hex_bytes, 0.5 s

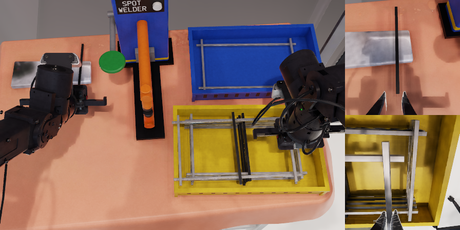R 236 760 281, 4 100 1, 100 -4 3, 5. L -213 804 416, 0 76 66, 100 0 0, 16. Camera 868, 0 91 41, 100 -1 0

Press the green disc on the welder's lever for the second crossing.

8AD95588B813803877FFF7FF7FF80880480880BCFC
